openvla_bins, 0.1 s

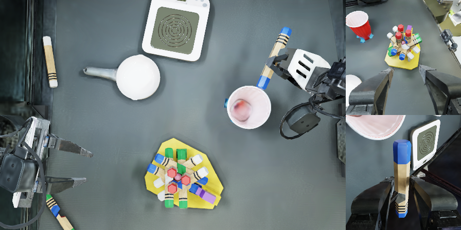R 215 -107 694, -51 -25 82, -76 -31 -57, 22. L -167 99 612, 85 21 48, -22 98 -4, 37. Camera 863, -6 -7 -100

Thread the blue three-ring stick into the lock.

123 131 123 132 119 126 0 129 128 129 128 129 133 156
